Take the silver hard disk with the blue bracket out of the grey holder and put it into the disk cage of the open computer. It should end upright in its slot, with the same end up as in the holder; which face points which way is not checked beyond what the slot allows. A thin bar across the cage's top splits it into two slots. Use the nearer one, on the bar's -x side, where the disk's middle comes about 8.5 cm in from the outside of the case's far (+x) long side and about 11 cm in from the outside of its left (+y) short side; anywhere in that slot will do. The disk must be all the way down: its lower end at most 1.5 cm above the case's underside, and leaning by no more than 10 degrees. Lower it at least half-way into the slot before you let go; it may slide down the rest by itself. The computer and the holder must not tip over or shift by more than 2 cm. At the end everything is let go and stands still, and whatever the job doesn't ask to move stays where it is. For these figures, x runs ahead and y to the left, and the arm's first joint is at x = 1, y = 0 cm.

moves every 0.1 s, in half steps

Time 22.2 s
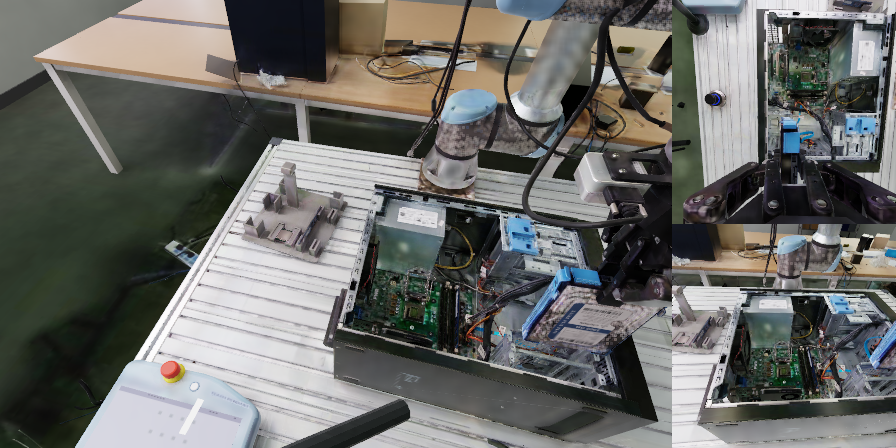C549 R577590302508600499526499597027

R504528502
R502514502
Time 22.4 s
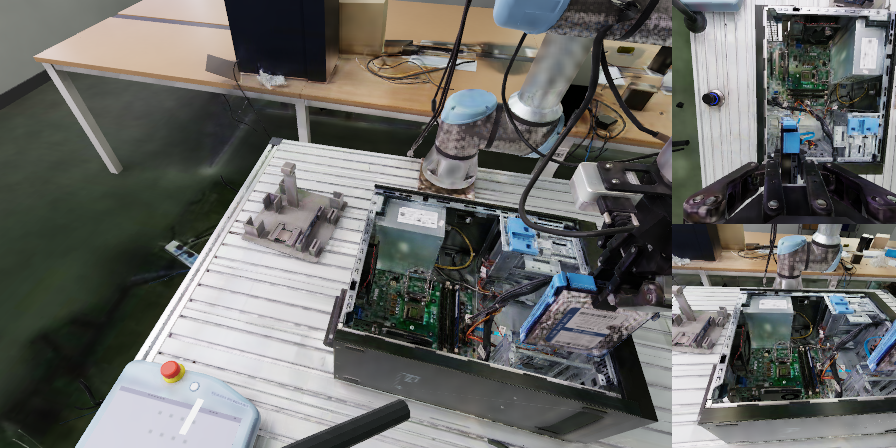C549 R577592302508600499526499597027

R502504500
hold
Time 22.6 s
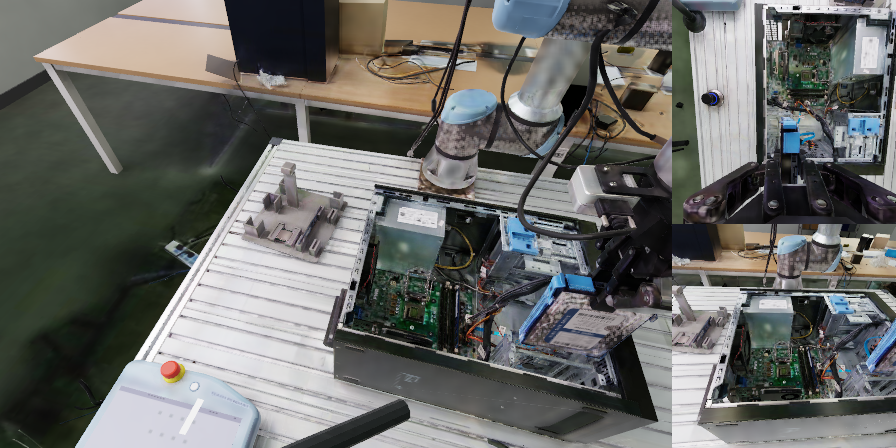C549 R577593302508600499526499597027

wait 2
R504504504
R505512508
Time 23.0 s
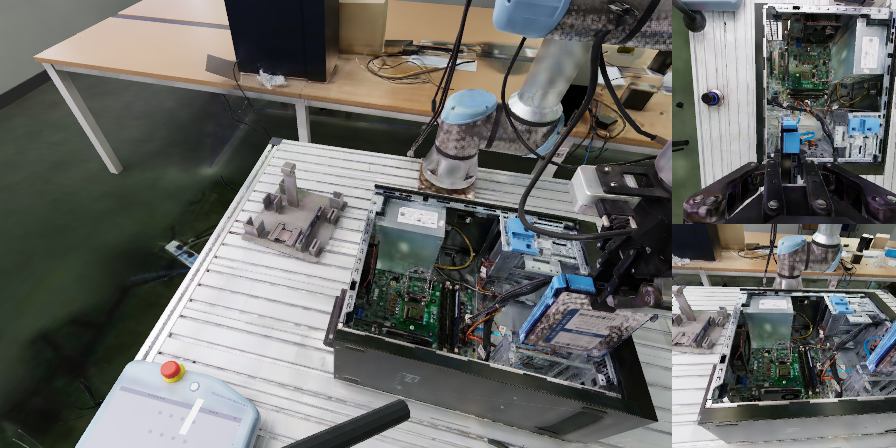C549 R578593302508600499526499597027

R505520508
R503524506
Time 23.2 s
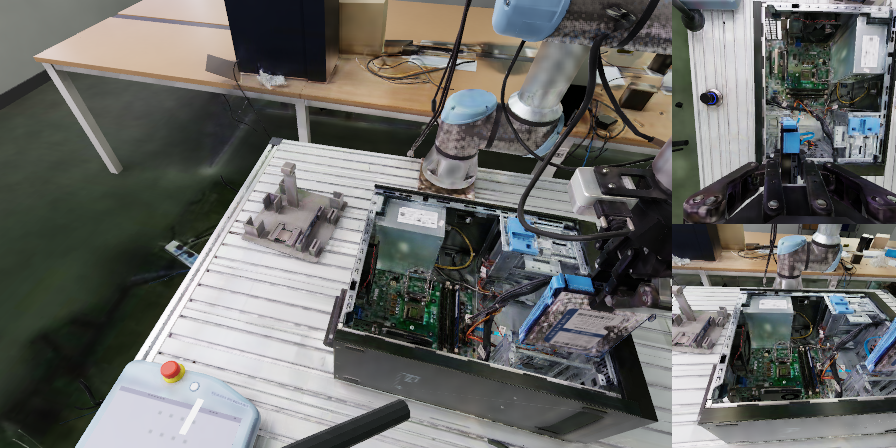C549 R578594303508600499526499597027

R502526504
R502524502
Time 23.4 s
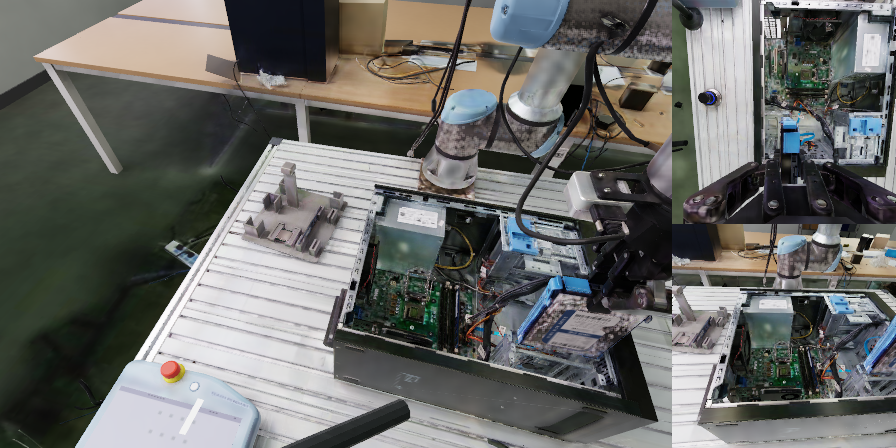C549 R578596303508600499526499597027

R498520502
R496514504
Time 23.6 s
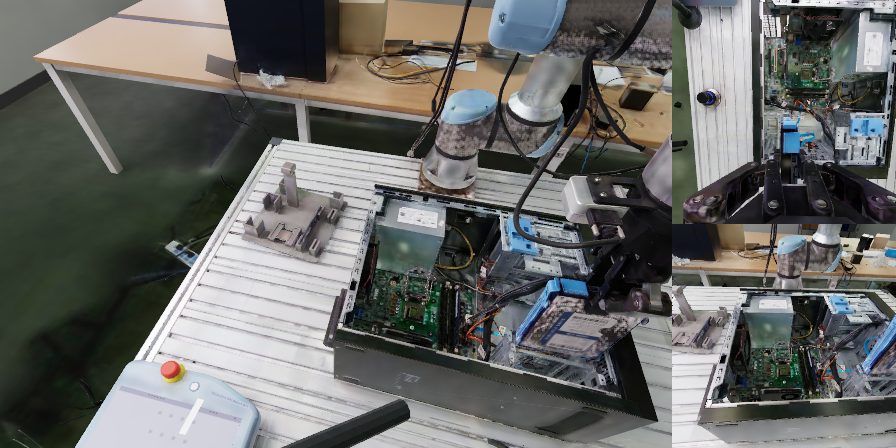C549 R578597303508600499526499597027

R494510503
R492508503
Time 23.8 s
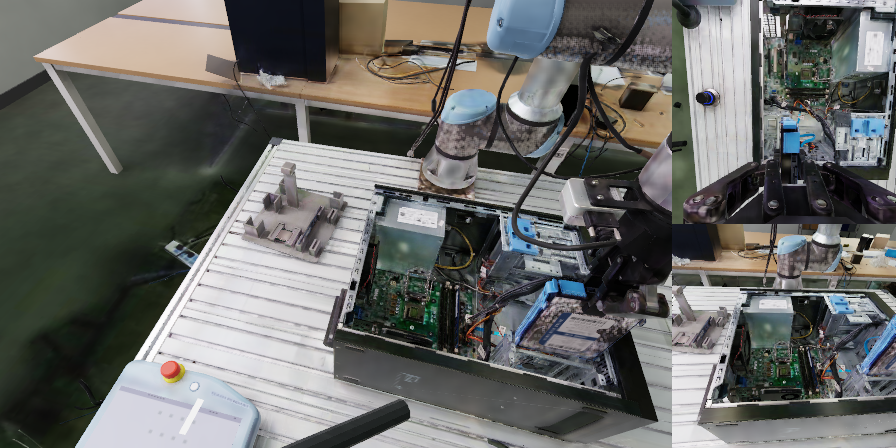C549 R578598303508600499526499597027

R494508501499500506490
R500508500501500508490
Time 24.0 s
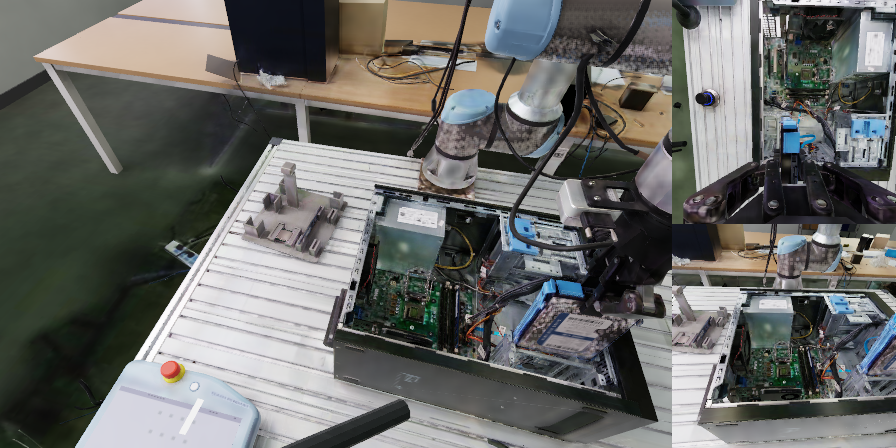C549 R578598304508600499526499597027

R504508498503500512490
R510510497503500514490
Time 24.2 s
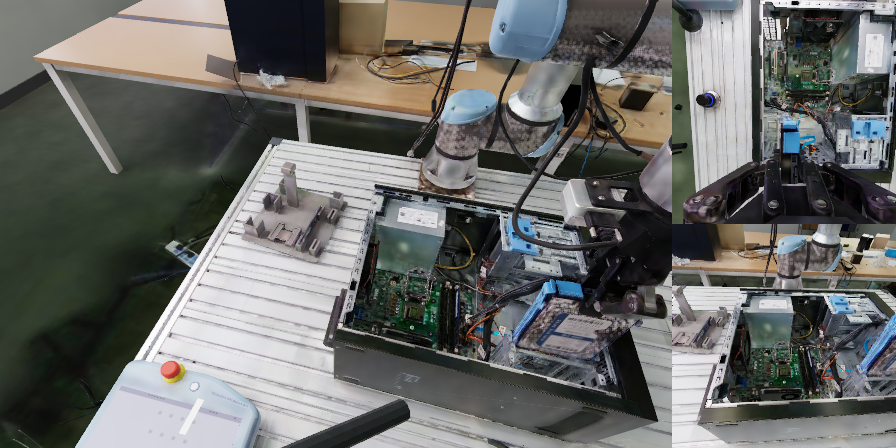C549 R578599304505600499526499597027

R512516495505500516490
R515518493505500516490
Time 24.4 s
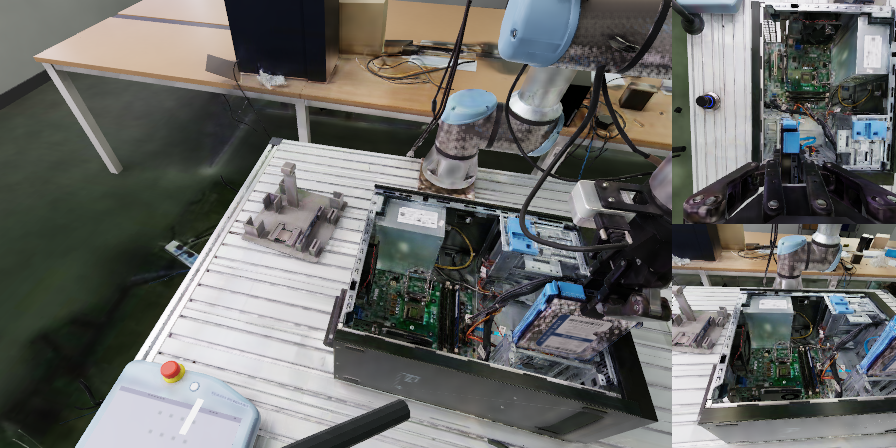C549 R579599303503600500526499597027

R513526493505500512490
R509532493505500508490
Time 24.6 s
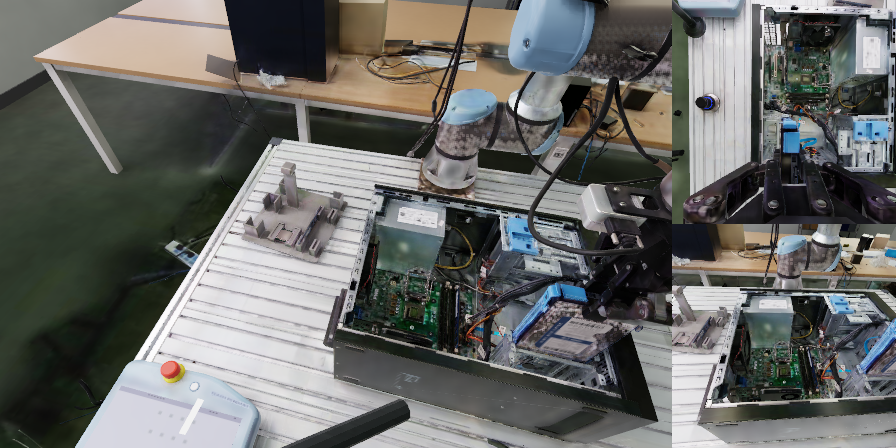C549 R580601303499600501526499597027

R505546492506500505490
R503558492506500501490
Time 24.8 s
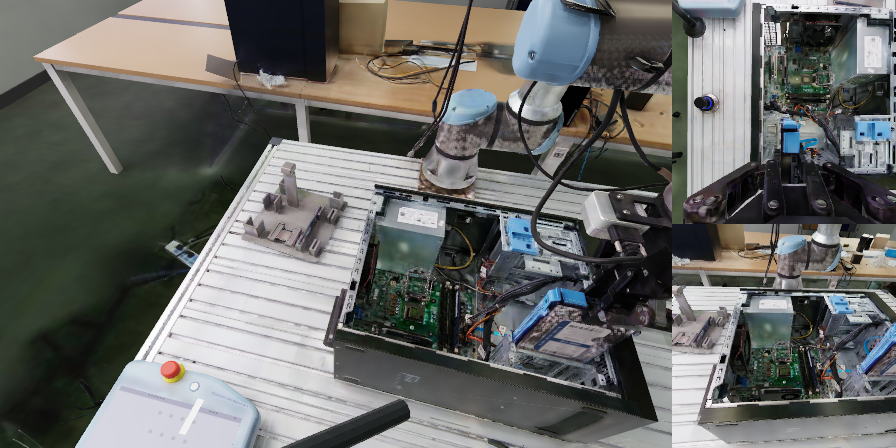C549 R580603303498600502526498597027

R501568494506500499490
R501574494506500499490
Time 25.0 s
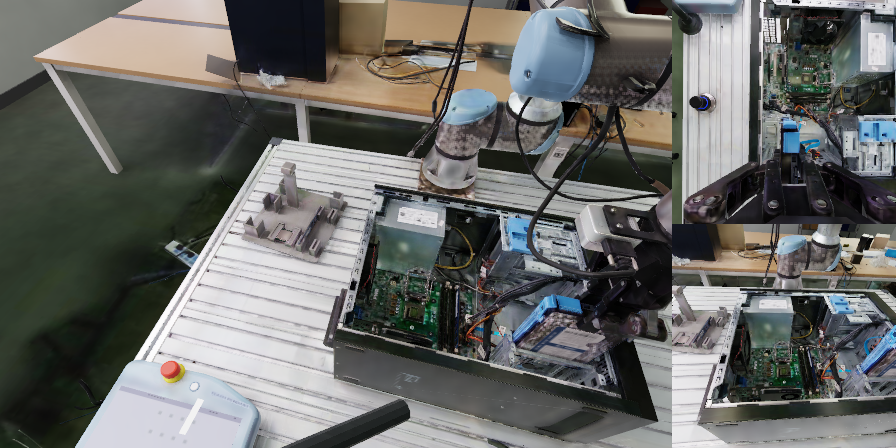C549 R580607302498600503526497597027

R498574496506500499490
R500574496506500499490
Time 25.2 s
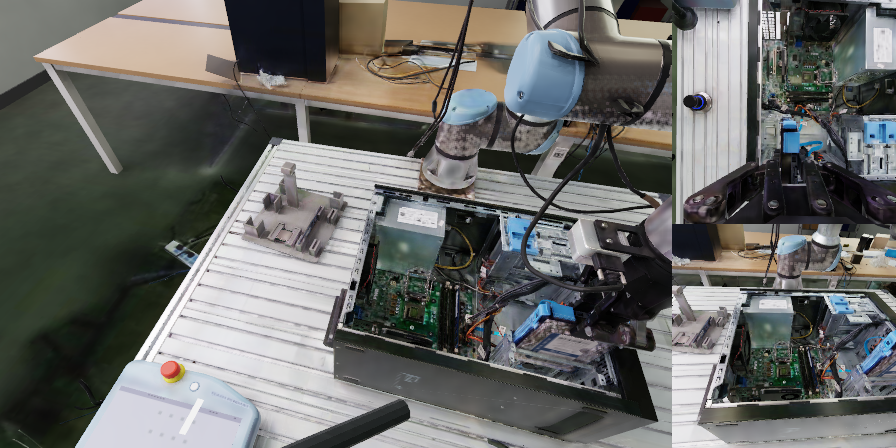C549 R580611302498600505526496596027

R500566496506500499490
R500560498
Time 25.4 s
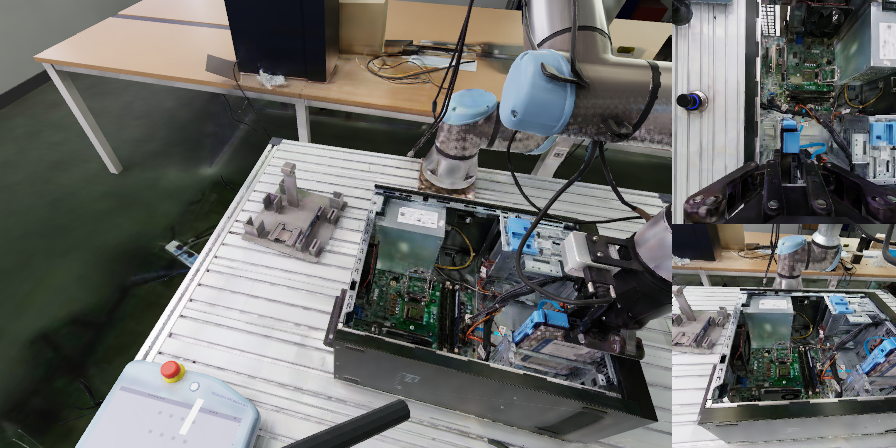C549 R580616302499600506526495596027

R500548498
R500538500
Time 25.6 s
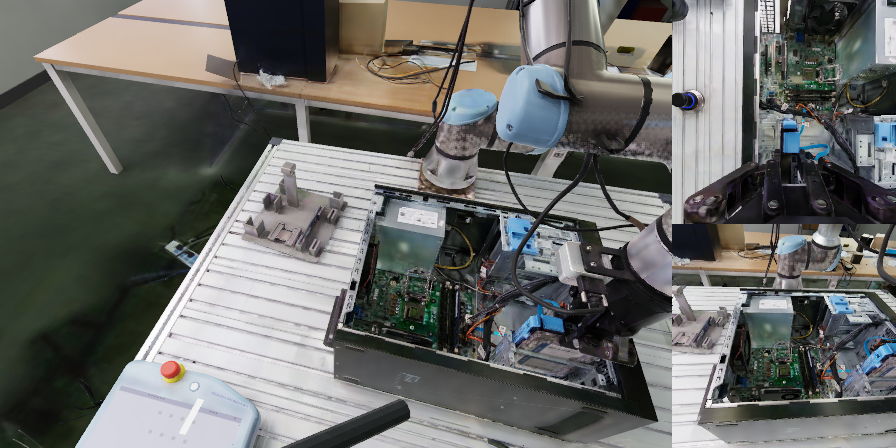C549 R580619301499600507526494596027

R500526500
R500518500
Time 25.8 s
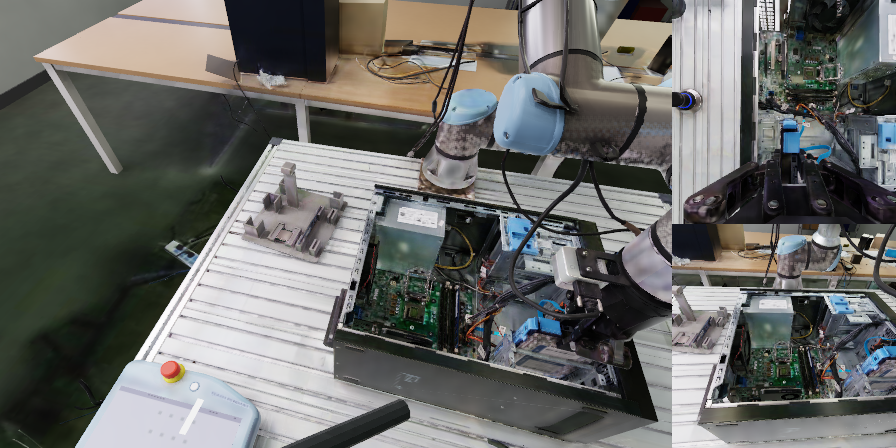C549 R580620302499600507526494596027

R500510500
R500506500
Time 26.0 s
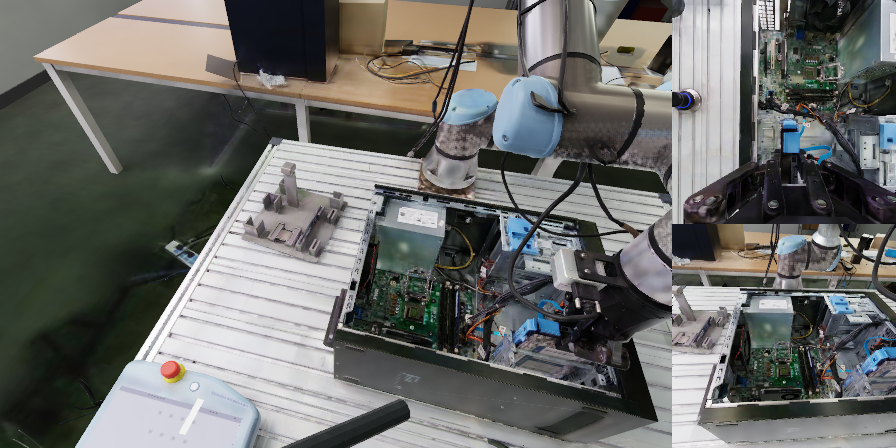C549 R580621302499600507526494596027

hold
hold
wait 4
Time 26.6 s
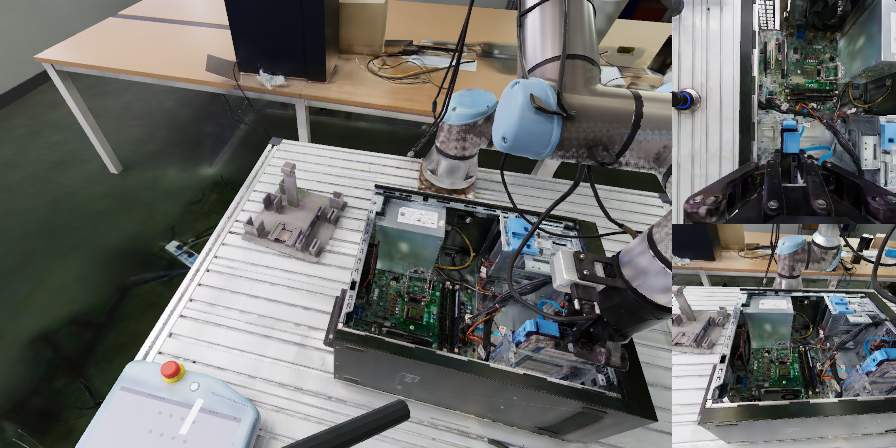C549 R580621302499600507526493596027

R498500498502500500514
R499500494502500500505
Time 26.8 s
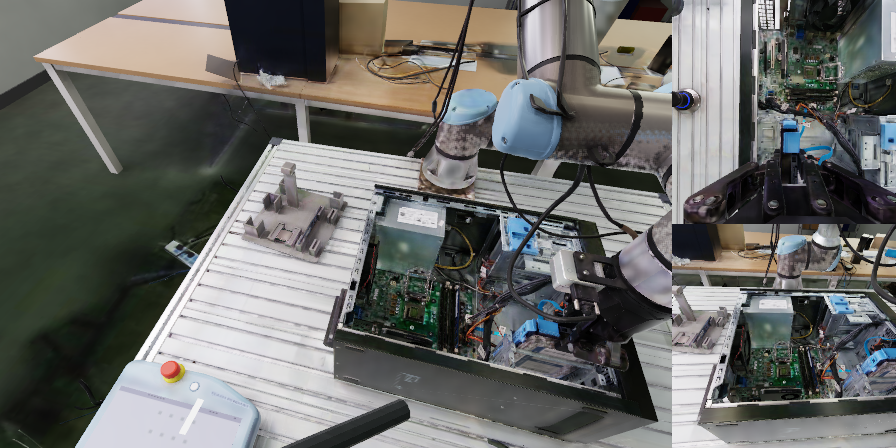C549 R580621302499600507526493596027

R499500494502500500505
R499498494500500500505
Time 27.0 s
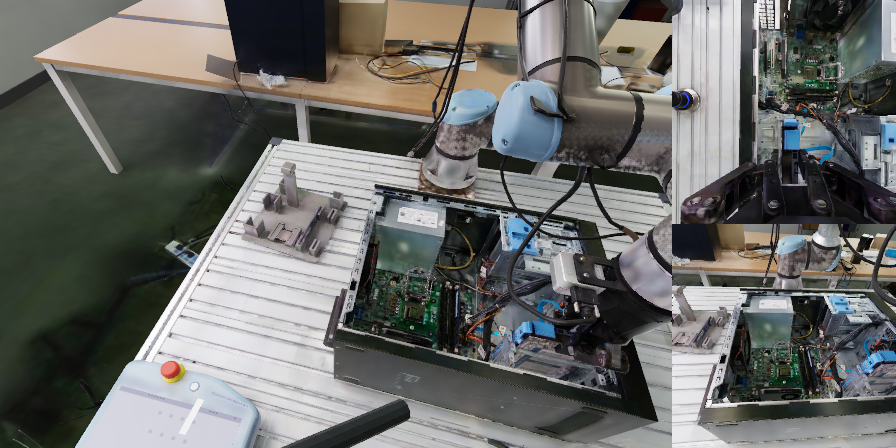C549 R580621301499600508526493596032

R498486496
R498474498
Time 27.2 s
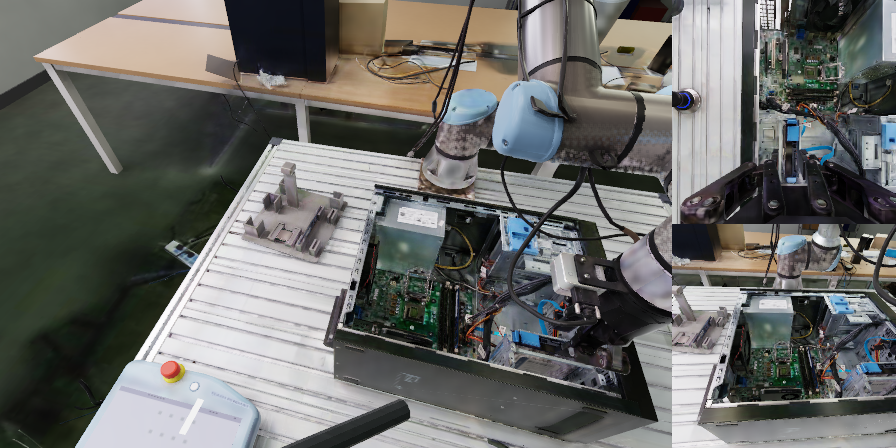C549 R580621301499600508526493596032

R498442498
R498412498
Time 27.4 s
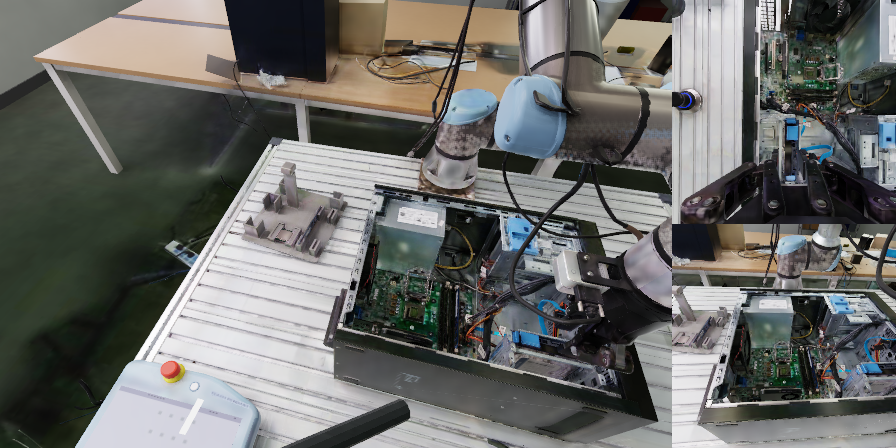C549 R580619301499600508526493596032

R498394498
R498388498
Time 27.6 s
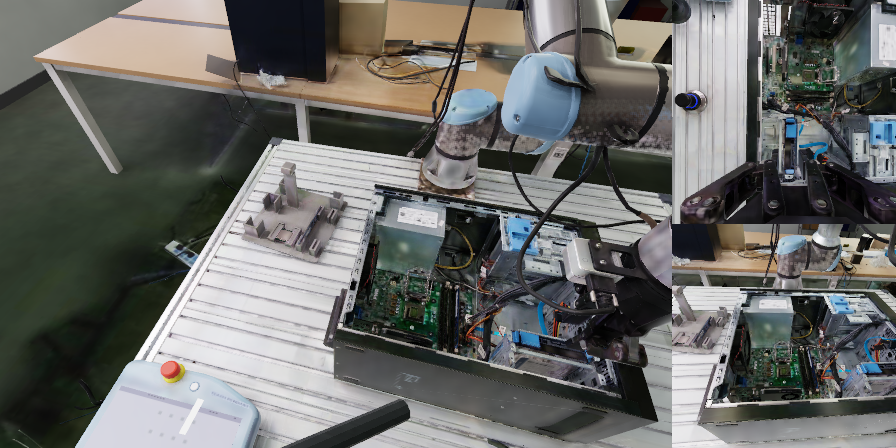C549 R580615300499600508526493596032

R498404498
R498420498
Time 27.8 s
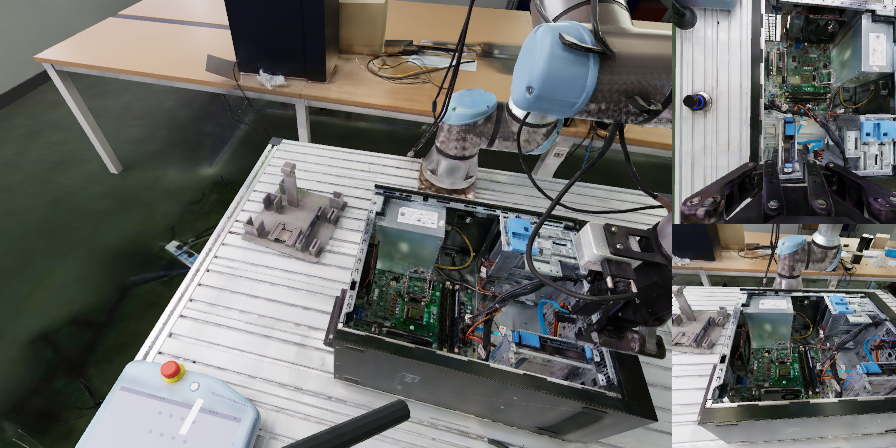C549 R580608300499600508526493596032

R500446500
R500466500
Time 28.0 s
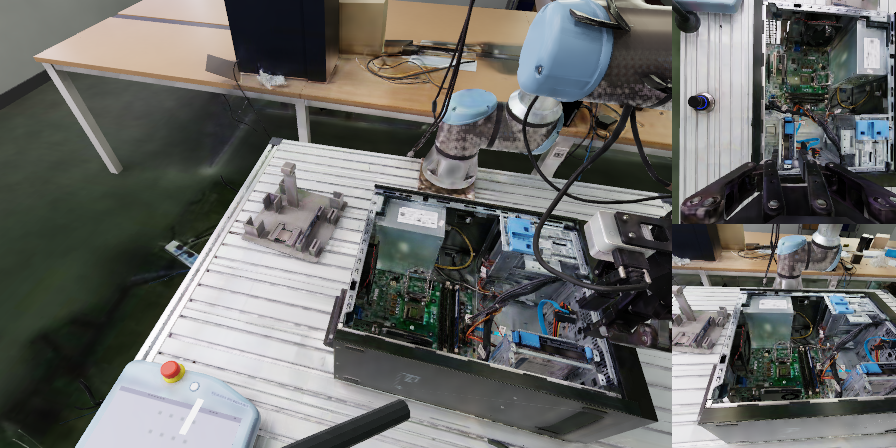C549 R580603300499600508526493596032

R500480500
R500488502
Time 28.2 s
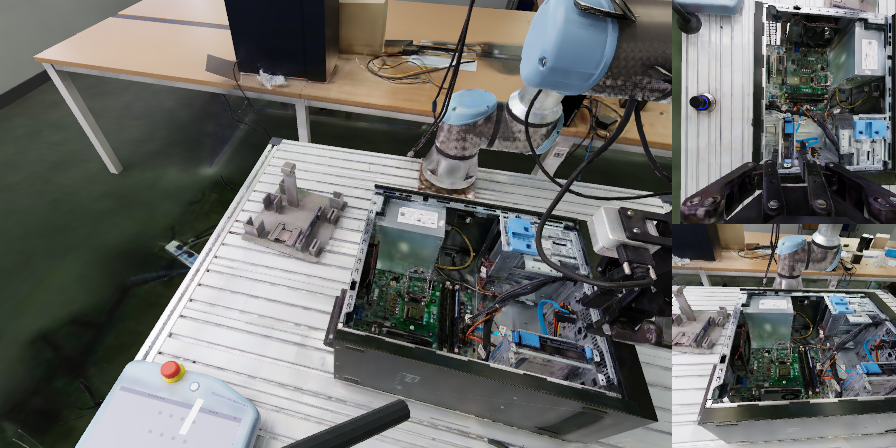C549 R580602300499600508526493596032

R500492502
R500494502
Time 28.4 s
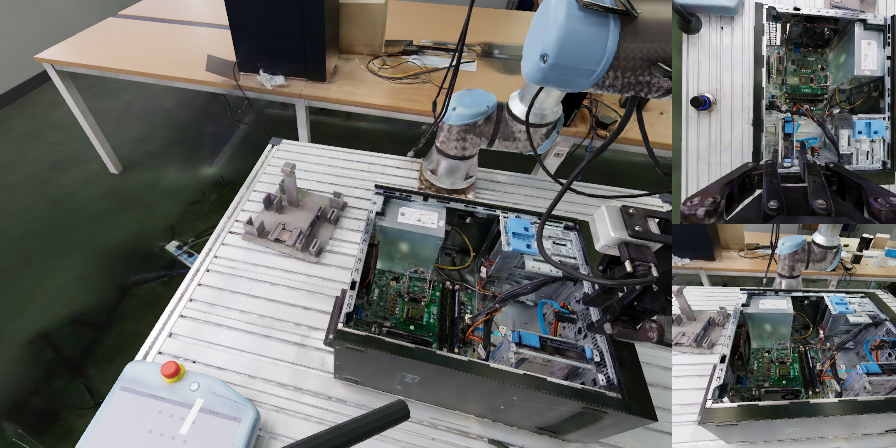C549 R580602300499600508526493596032

hold
hold
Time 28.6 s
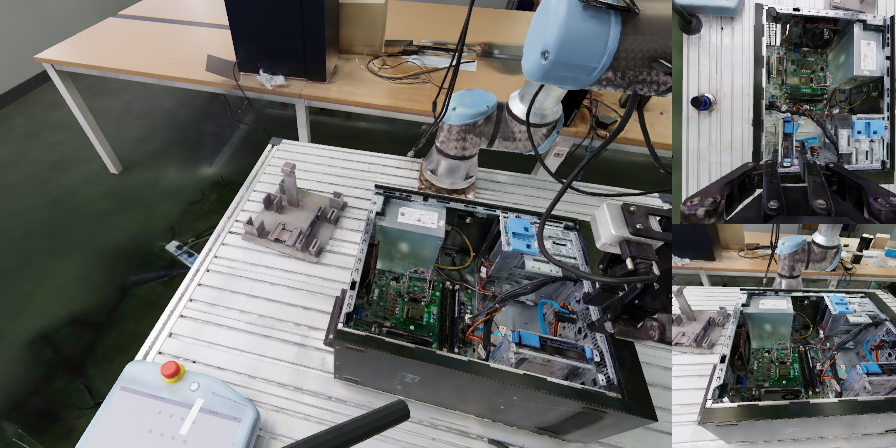C549 R580601300499600508526493596032

hold
hold
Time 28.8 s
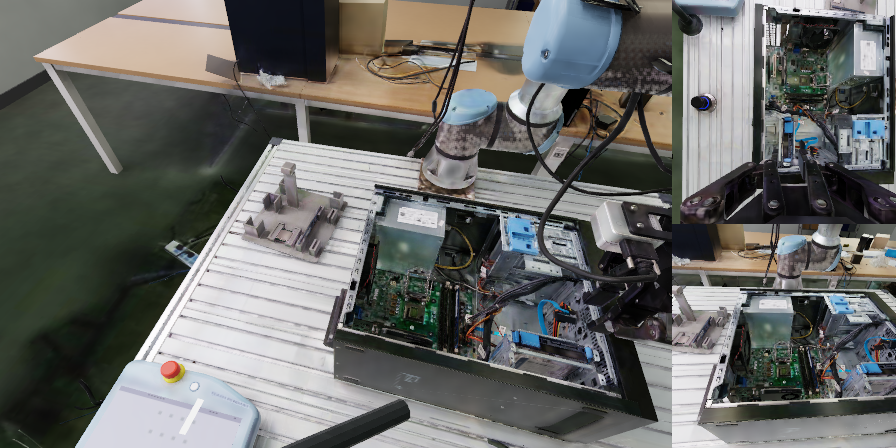C549 R580601300499600507526493596032

hold
hold
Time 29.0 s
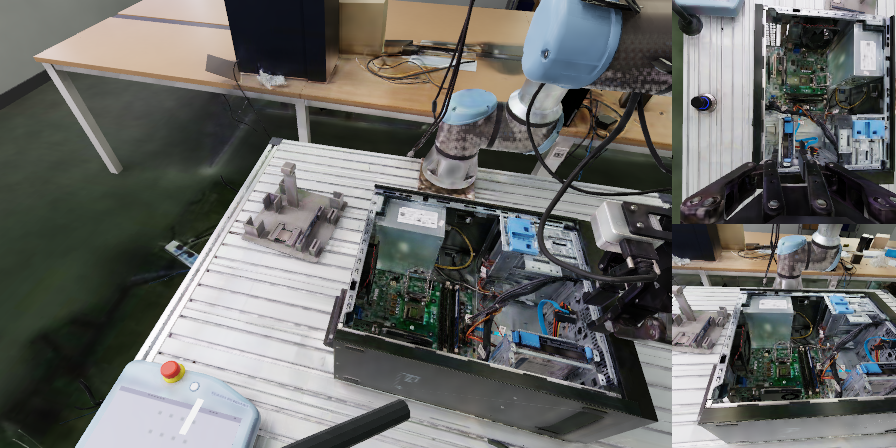C549 R580601300499600507526493596032

hold
hold
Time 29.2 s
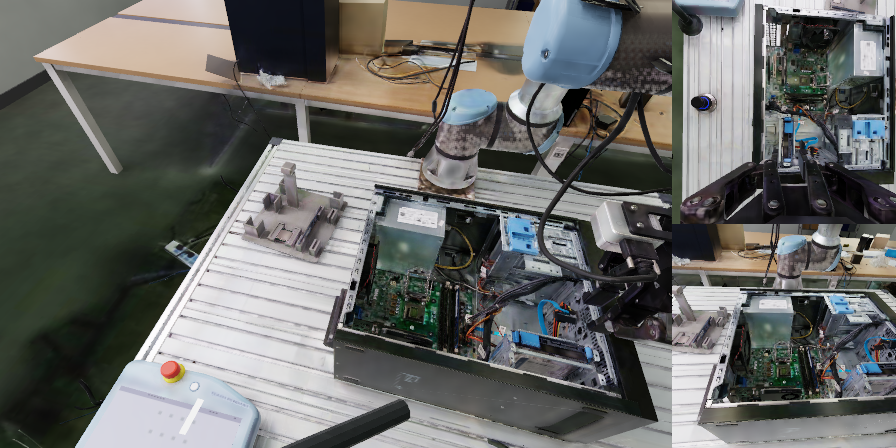C549 R580601300499600507526493596032

hold
hold
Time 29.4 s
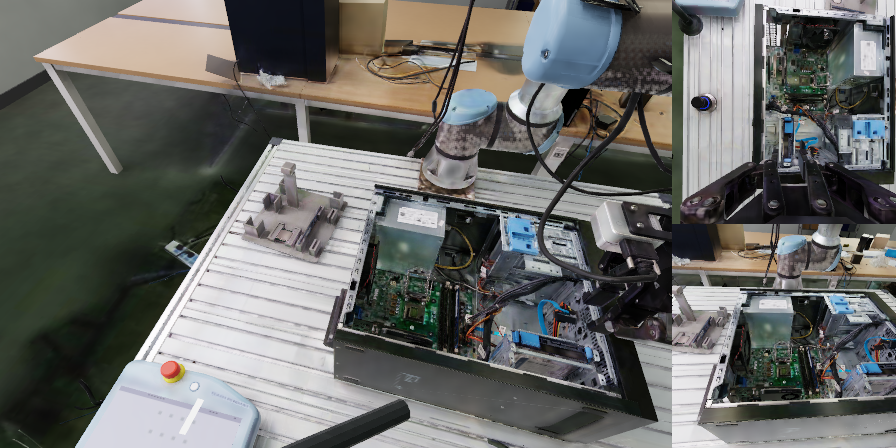C549 R580601300499600507526493596032

hold
hold
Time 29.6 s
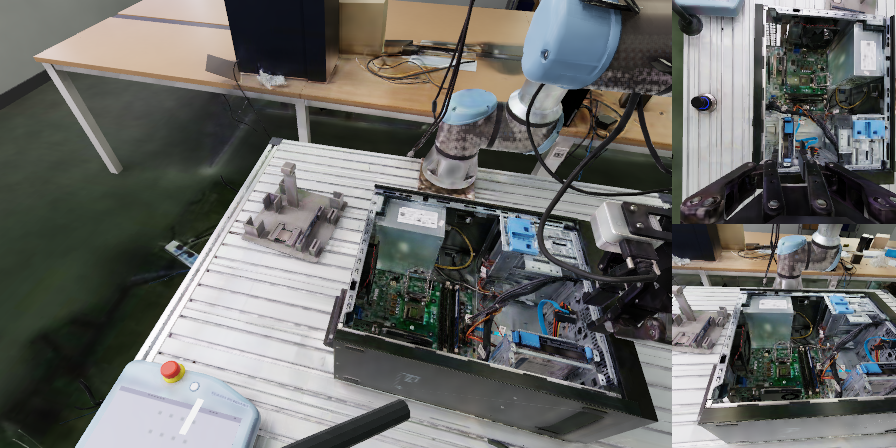C549 R580601300499600507526493596032

hold
hold
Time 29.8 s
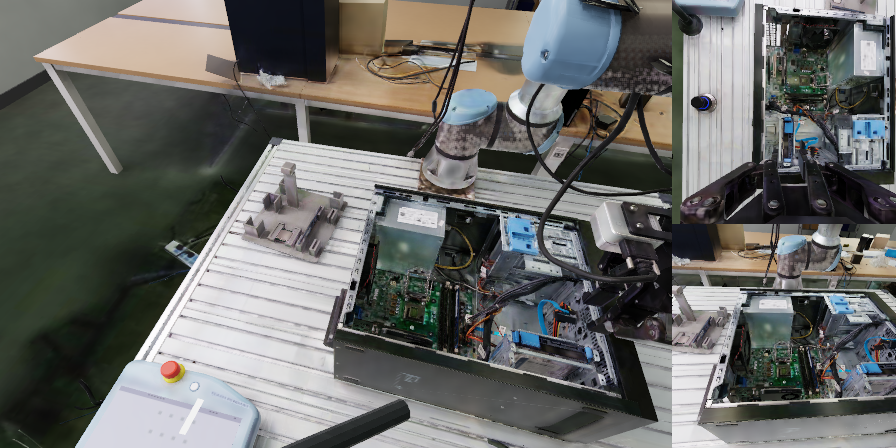C549 R580601300499600507526493596032

done
